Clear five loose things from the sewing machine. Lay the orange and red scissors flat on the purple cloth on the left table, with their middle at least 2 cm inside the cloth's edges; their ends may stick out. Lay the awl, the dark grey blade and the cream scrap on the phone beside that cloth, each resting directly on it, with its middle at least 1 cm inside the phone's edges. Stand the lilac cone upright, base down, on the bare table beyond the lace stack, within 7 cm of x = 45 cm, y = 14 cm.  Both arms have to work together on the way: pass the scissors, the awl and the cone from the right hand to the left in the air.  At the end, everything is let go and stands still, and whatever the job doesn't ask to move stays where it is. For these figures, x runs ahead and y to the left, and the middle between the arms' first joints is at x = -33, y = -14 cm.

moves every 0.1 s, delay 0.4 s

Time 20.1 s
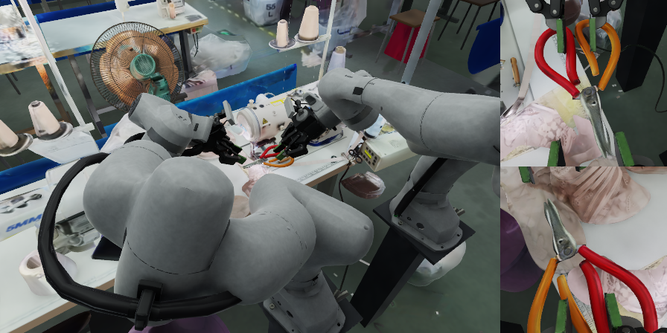C544 R522673443430571488483500599030e620584352 L496667434571567522529500404043e477587308

hold
L506505499500497500500
L512509497500493500500
L519515497500490500495
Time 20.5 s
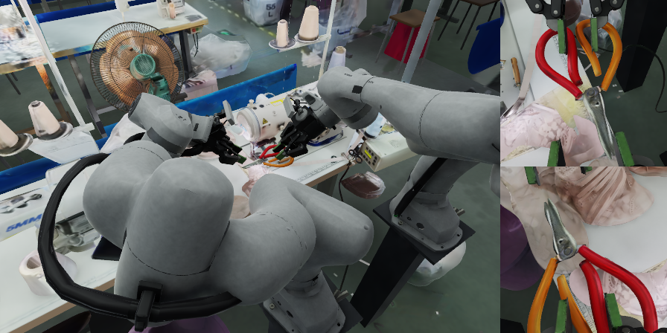C544 R522673442431571487482500598030e620584353 L496667434571567522529500404043e477587307

L521517497501490500495
L518516502501495500500
L514514505
Re502495503 L505508506
Re502495503 L500504504
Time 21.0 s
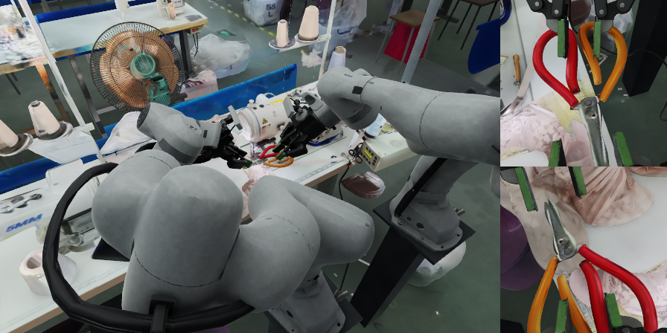C544 R522673442431571487482500598030e620584352 L501671433569567528539500408039e480587304

L497502500499500501462
L498502499499500500462
L500502499499500500466
L499501500500500500473
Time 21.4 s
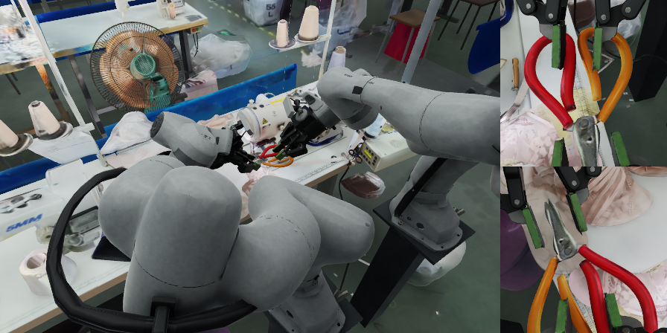C544 R522673442431571487482500598030e620584352 L506675434568566531541500409037e480587304

R501500500500500500514 L499501500500500500473
R501499500500500500513 L499501500500500500473
R501499500500500500513
R501500500500500500507e501496503 L500500500500500500475
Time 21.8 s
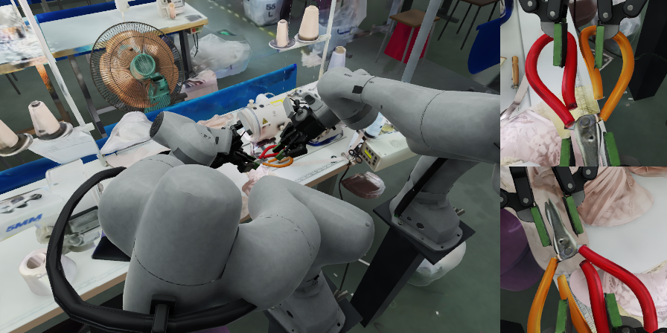C544 R522673442431571487482500598030e620583353 L506675434568567530541500409027e480587304

R506489501 L501499501500500500476
R511477501 L501499501500500500476
R518472505498509495500 L501499501500500500476
R521477508496518490500
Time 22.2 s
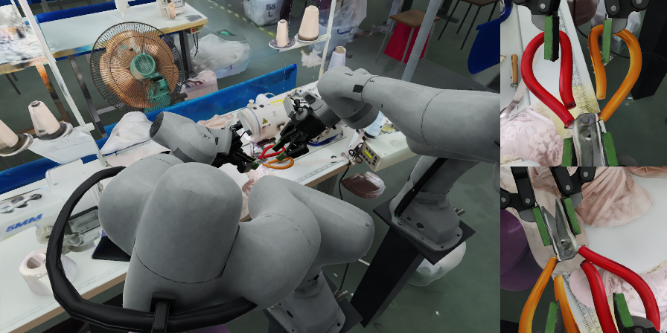C544 R522673442430571487482500598043e621583353 L505675434568567530541500409024e480587304

R518489511496527485494 L488499494500495500490
R514500512495531483494 L476499488500490500490
R513508514495533482493e499513492 L457499476500483501490
R511507515494533483500e488510495 L449498471500478501490
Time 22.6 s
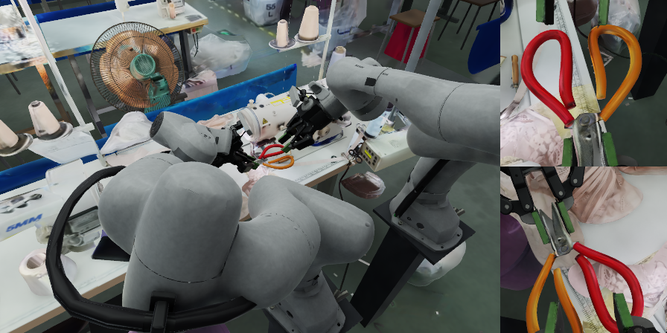C544 R527665445433573492491503600043e628584351 L505675434568567530541500409024e481587304

R511508515493534486500 L443498469499476502490
R511511515492535488500 L445499469499476501490
R511513514492535491500 L446501469499476501490e539505479
R510513514491535493500 L445504466500475501490e537505483
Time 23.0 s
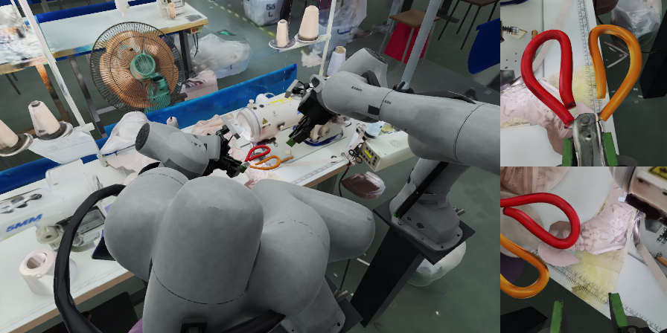C544 R533665449449586510531508595036e633591346 L495675430563567539554499416024e487586298

R510514513491535497495 L449508461500474501490
R509515513491535499495 L452511458500473501490
R508517512491535501500e478500507 L458517455500473501490
R507518511491536503500e479499508 L460520453501473501490
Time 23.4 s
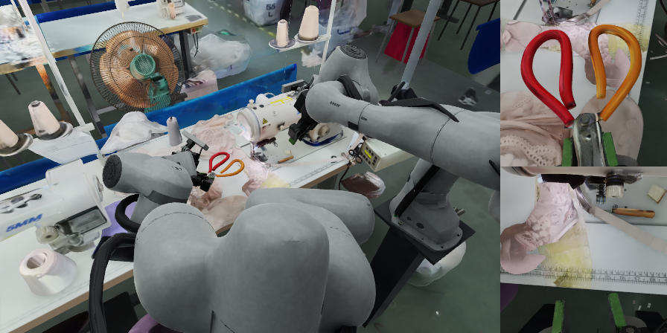C544 R539670456474595518579510561034e623594345 L467675415541569560583499445024e507586287

R506519512491536505500 L462522452501473501490
R506519513492535505500 L463522451501473500490
R506522514492535506500 L464525453500473500490
R505525514492535506500 L464528454501473500490
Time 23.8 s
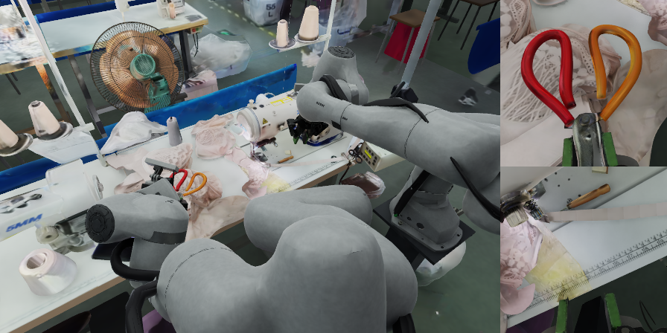C544 R543676461483597516598515510029e613596347 L446679397513568572598500483023e522587283

R505527516493532507500 L472543475500481501490e471515493
R503528516494530506500 L480557494500488501490
R501536519495528507500 L480553523500496500490
R500544523496526508500e464501525 L478541536
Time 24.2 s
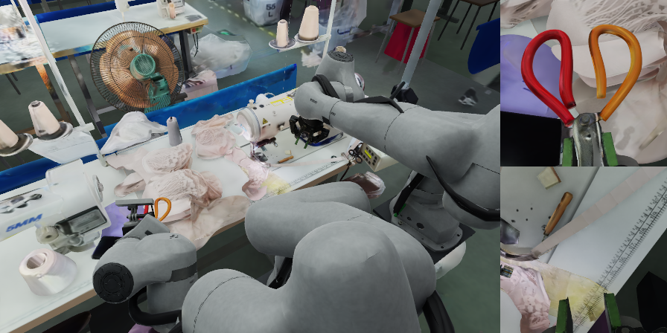C544 R546684466482598512588521457029e604596351 L430689376483567572597499524023e527588282

R498541523498520507494e465503525 L474520543
R497533519498514506494 L471510544500501500490
R496516509499507503500 L471505547
R500507502 L470506547
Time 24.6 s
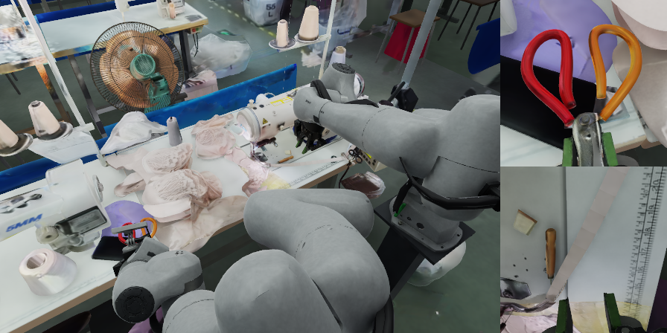C544 R548696473478597512558523422029e594596356 L422708377472567569592499538023e509596281

L475508540500501501490
L480508533
L487509518
L493511512
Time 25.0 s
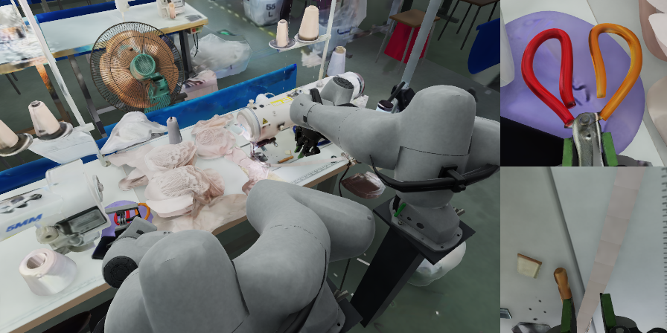C544 R548707480474595514542525413023e584597364 L410712395473567569593499536023e486600290

L498508506
L499503503
hold
hold
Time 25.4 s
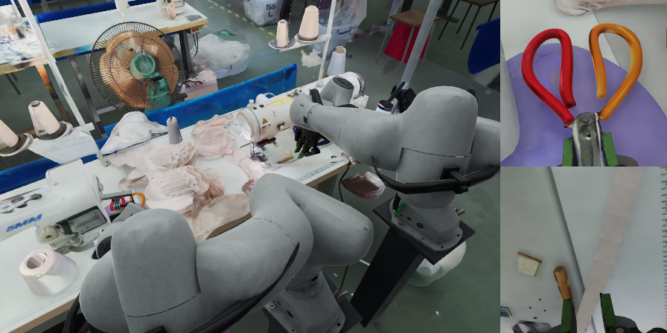C544 R548707480474595515542525413023e585597364 L403715407474567569594500535023e473604299

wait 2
R493508507 L501500500500500500514
R487516515 L501500499500500500514
R484522519 L501500499500500500514
R487522518 L501500499500500500506
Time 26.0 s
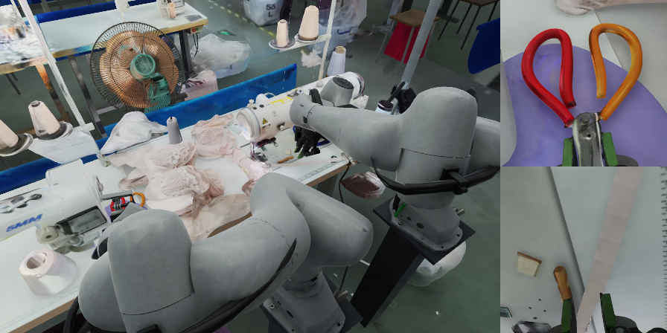C544 R548707480474595515542525413023e584598364 L402717409473567569593500536023e472606300

R490517508 L502496498
R493515503 L502492494
R497508500 L503490491
R499502501 L504490491
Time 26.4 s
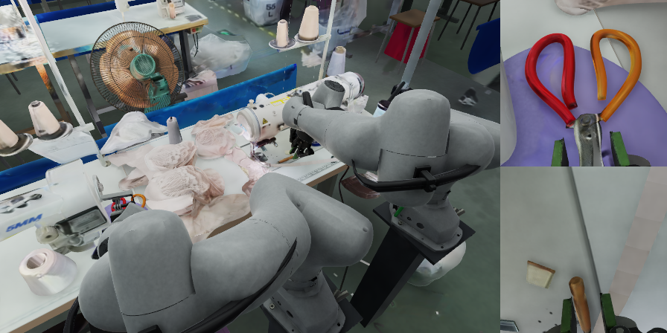C544 R543714485475596514542524412023e577602369 L403717408473567569593500536037e472605300

R500501500500499501476 L505489492
R500502500500499501476 L506487490
R500501500500500501480 L508484485
R500500500500500500488 L510482483
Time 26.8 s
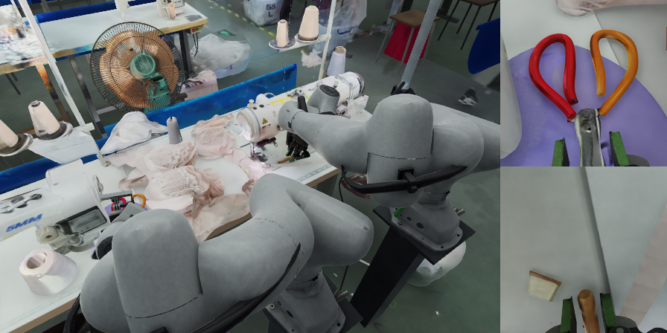C544 R541718487474596514542524413023e574606371 L403714406473567569593500536036e475603298

R503500501500500500488 L511482483
R507500503500500500488 L510482484
R514500507500504500490 L511481485500501499500
R517499509500508500490 L512480486500502499500
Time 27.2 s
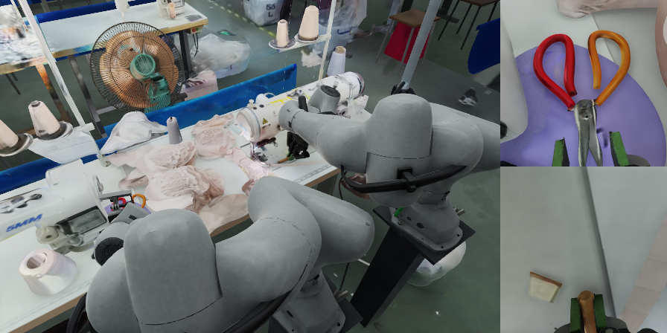C544 R541718487474595514542525413011e573606372 L406708401473567569593500536036e481598295

R517499509500510500490 L513480486500502500495
R516498508500511500490 L513480486500502500495
R513488501500508500490 L515480490500504500500
R510477495500505500490 L515479493500505500500
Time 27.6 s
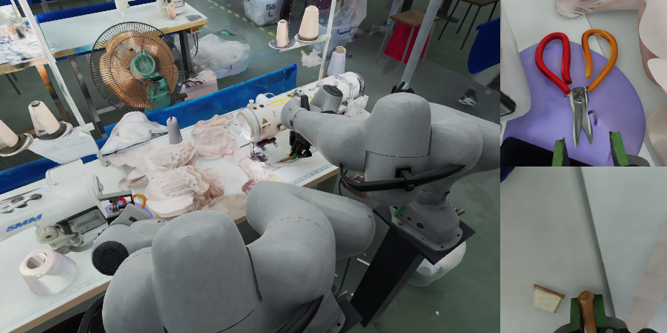C544 R545718489474595516539525411011e573606372 L410701395474567570594500535036e492593290

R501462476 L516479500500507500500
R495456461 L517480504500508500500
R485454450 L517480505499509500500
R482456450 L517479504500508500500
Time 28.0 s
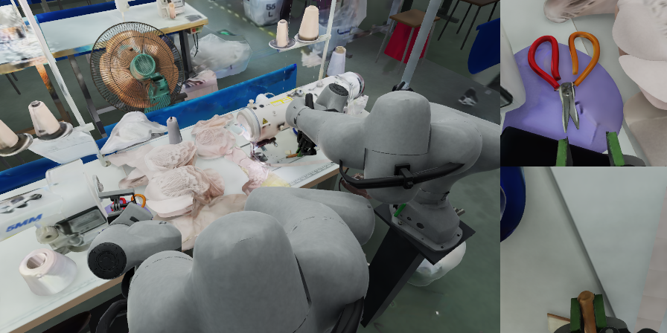C544 R551716491477595519527525407011e575604371 L416692390478567571595500530031e504589286

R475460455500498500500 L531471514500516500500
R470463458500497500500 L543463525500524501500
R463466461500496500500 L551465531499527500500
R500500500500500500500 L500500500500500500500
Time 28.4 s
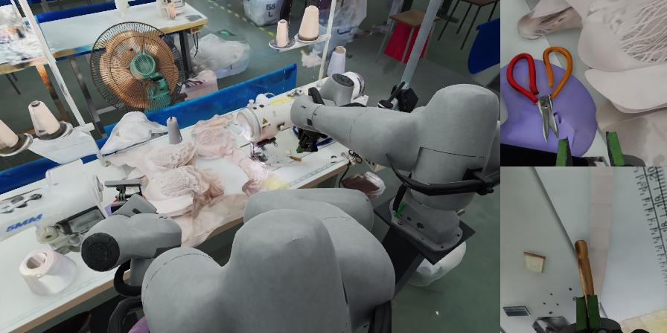C544 R547700476477595519526525407002e593594359 L423684391486568572598500518031e513586285

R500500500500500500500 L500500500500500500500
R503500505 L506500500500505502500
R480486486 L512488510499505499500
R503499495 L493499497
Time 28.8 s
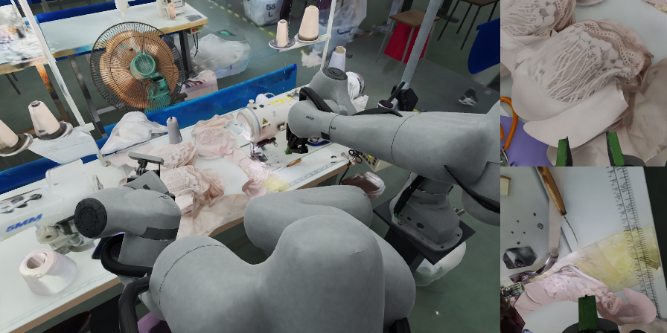C544 R534687459475595518530525408000e610592350 L438673400507569572600500491031e520586283

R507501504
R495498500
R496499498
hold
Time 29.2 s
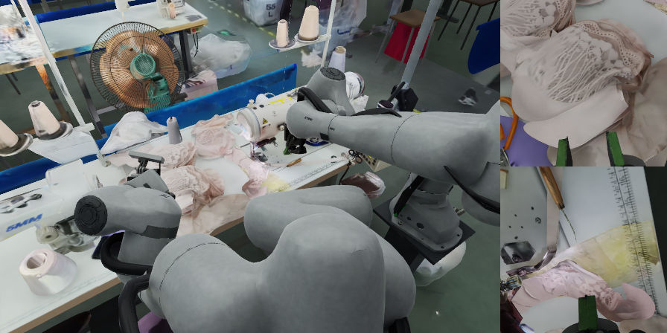C544 R534687459476595518531525408000e610592350 L439673400507569572599501489031e520586284

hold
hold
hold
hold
